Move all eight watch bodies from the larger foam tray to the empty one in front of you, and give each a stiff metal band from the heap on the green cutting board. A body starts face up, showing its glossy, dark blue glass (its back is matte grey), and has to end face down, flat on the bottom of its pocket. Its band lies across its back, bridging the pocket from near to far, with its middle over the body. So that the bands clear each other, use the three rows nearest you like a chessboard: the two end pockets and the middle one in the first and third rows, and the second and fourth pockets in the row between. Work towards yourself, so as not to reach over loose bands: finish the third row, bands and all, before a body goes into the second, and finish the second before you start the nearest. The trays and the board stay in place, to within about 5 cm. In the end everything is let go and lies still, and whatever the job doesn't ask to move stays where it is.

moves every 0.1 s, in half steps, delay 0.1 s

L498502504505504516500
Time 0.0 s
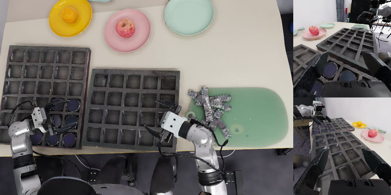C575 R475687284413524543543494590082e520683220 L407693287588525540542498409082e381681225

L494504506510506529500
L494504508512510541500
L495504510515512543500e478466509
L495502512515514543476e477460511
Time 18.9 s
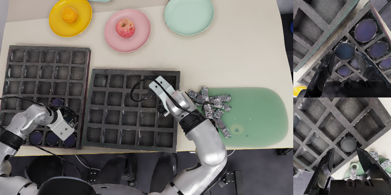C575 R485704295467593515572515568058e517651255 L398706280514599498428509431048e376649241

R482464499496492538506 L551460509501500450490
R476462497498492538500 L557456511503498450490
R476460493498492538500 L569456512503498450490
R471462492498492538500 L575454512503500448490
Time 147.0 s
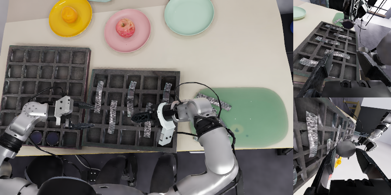C575 R465686279415553495451418473048e522646249 L427685280584554500514478404058e375649239

R519512485517494475490 L441522477486492529500
R521512485517494475490 L441522479488492529500
R525514483516494473490 L433524478488490533500
R523512487515494475490 L439520481490490529500
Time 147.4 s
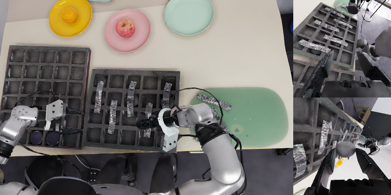C575 R470688275425566498440429464048e524643245 L416688276573568500524475406058e374644234

R523512485514492473490 L437522480488490529500
R525514483516492471490 L431524476488488533500
R523512485515494475490 L439520479490490529500
R523516485514492473490 L437522478490488531500
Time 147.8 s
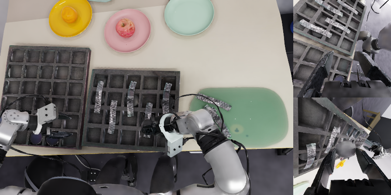C575 R474690272435576500432442456048e526640241 L405690273561579500533475409058e373641230

R527516486516492469490 L429524476488486535500
R524514491513494475490 L439520481492488529500
R523514489512492473490 L441522481492486531500
R525518487514490467490 L435524480492484535500
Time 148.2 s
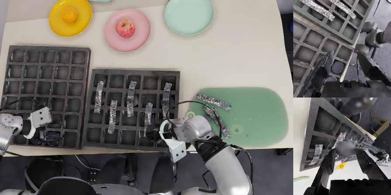C575 R477692270446584503426455450048e527639238 L397693270548588500542477412058e373640227

R529520484516488461490 L425526476490480543500
R527522482514488461490 L427528476491480545500
R525522485512488461490 L435526478491478547500
R523522487512488459490 L441526479493476546500
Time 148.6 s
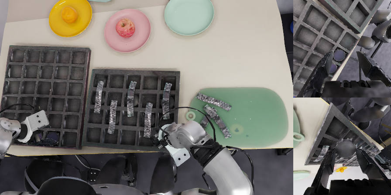C575 R481694267466594509423478441048e526638239 L386696266526597500555485418058e373639226

R517520489512488459490 L453522485495476546500
R514520491512488459490 L463520490497478544500
R510524495506494474490 L476522493498484532500
R506526498501498488490e497520516 L482524495499490518500
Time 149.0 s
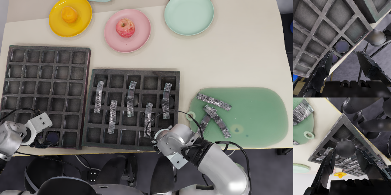C575 R483697265486598513425498433048e525638242 L381700265503600500565497424058e373639227

R506526502e502522508 L488524495498494508500
R502520508 L492524494
R503516514506498498490 L492524494
R503518510 L490524495
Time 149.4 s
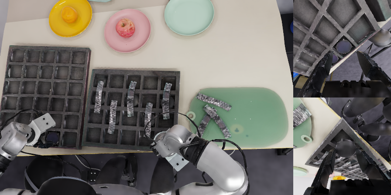C575 R483701264487598512425498434048e525641243 L381703265501600500567500426058e373641229

R502518508 L490522495
R502516506 L492518494
R504510504 L492512494
R504508504 L492508494
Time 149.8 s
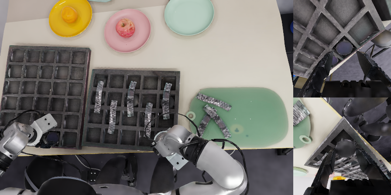C575 R483703265486598513425498434048e525642244 L381705265501600500567500426058e373642229

R504506502 L490508495
R504506502 L490506495
R504506502 L492506492
R504506502 L492504494
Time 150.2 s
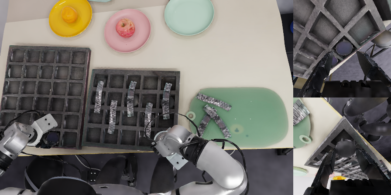C575 R483703265486598513425498434048e525642244 L380706264501600499567499426058e373642229

R504504502 L494502496
L496502498
hold
hold
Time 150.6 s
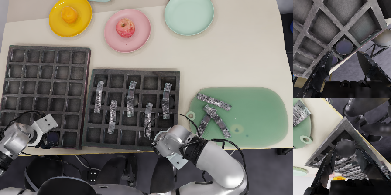C575 R484703265487598513425499434048e525642244 L380706264500600499568499426058e373642229

hold
hold
R502506498 L500510502
R504510498 L502520502
R504516498 L502524502
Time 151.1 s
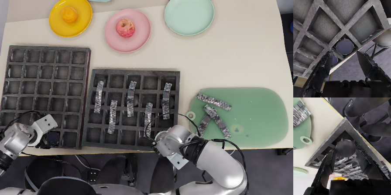C575 R484705265487598512425499434048e525643244 L379708264498600499568500426058e373642230

R502518500 L504522502
R500514494 L504516502
R497506488 L504514502
R499504490 L504508500
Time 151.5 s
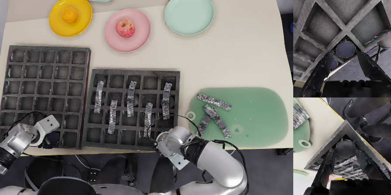C575 R484707264487598512425498434048e525644244 L379711264499600499568500427058e373644231

R502504494 L504506500
R504510496 L504504500
R502514496 L504504500
R502512496500498498514 L504502500500500498479
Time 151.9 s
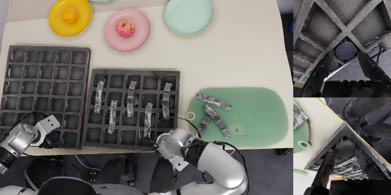C575 R485708264487598514425500434048e525644243 L379711264499600499568500427058e373644231

R500506496500498498508 L504504500500500500479
R500502496 L504502500500500500488
R500502494 L502502500500502500490
R500502494 L504502500500502498490
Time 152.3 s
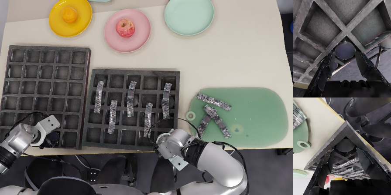C575 R485709265488598515425500434055e525645243 L379712264499600499568500427047e373644231

R500502492 L502500500500502500490
R498484494496500504500 L502480500500502498490
R498466496496502506500 L502460500
R496460498493506520500 L508454504501508482490
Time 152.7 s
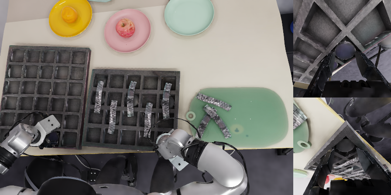C575 R485707263487598513425499434055e526644242 L380709264500600499567499426047e373643230

R490464507492510533500 L512462505502514470490
R487468515492512539510 L527468512504520460490
R485468523492514541510 L537470514504520458490
R484468527490514541506 L551468517506520458490
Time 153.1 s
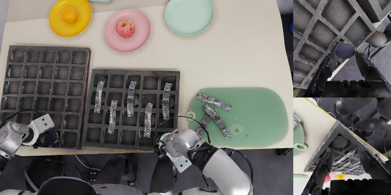C575 R482702263465593505424474441064e528641238 L385703265523597498557485419047e373641227

R482466533490514541500 L557466521508518457490
R478466535490512539500 L569464524509518455490
R478464535488514539500 L578462530509518455490
R486474527494510526500 L555470521508512469490
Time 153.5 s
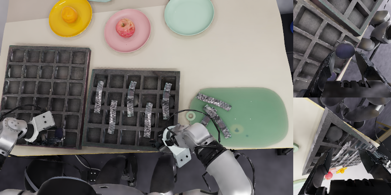C575 R479698267447585501427455448064e528641237 L395700268544590498544476413047e373641228

R486474527494510526500 L555470523508510471490
R480472529490508529500 L564468524510510469490
R482474529491508525500 L559468523510508469490
R482472529492508527500 L562466525510508469490
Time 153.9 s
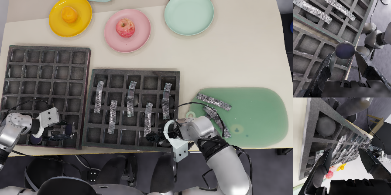C575 R476695270436576498432441455064e527643240 L405696271558581497534473410047e373643231

R480468531492510531500 L568466526512508467490
R480470529492508527500 L566470524510508469490
R480470531490508527500 L566466526514508469490
R478468531488508531500 L570466528514508467490
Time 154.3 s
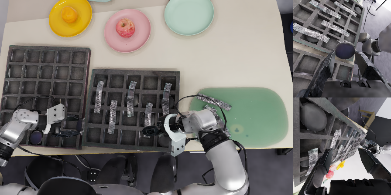C575 R473692273425566495440429463064e525645243 L416693275571571498525472407047e374646235

R480470531492508529500 L564468524512508469490
R482470531490508529500 L566468524512508467490
R480470531488508531500 L570466526516506465490
R482474527490508527500 L561468523514506469490
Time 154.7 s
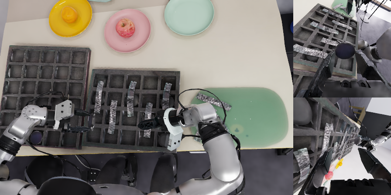C575 R469689277415552492452417471064e523648247 L428690278582557497514475404047e375650239

R484474527488508529500 L560466525516506467490e511536519
R480470529484506533500 L566466526516506465490e515544523
R485474525487506525500 L551468523516504471490
R491480525489506523500 L541466524518502473490
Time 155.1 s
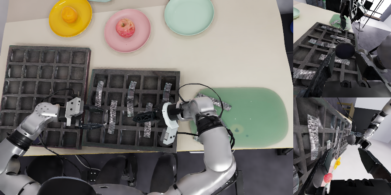C575 R465686281408537490465408481064e520651251 L439687281591541497506479402047e378657243

R489476523489506525500e485522515 L539470520518502471490
R487480523489504525500 L543472516516504471490
R491476521491504525500 L535474516516502473490
R493476520493504522500 L527476514517502475490
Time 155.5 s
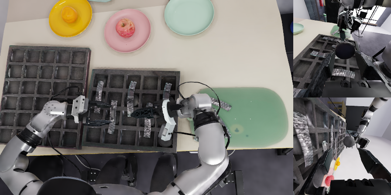C575 R463685283403524489478403490064e517655254 L446686284596527499503485401047e380662245

R493480516493504520500 L523476513515502475490
R495484514493504516500 L519476511515502479490
R499486512497504512500 L512478507511502485490
R497488510495502514500 L512482505513502483490
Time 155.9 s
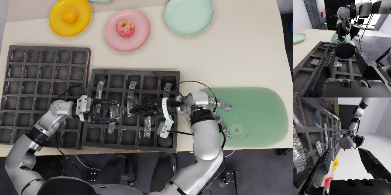C575 R461683284402513489487401495064e514658256 L450684285599516499501491400047e383667246

R494488508493502518500 L514482505513500477490
R490490509489502521500 L518480505514502473490
R497490510493502516500 L510480507513500479490
R498490508496502508500 L504480506511500487490
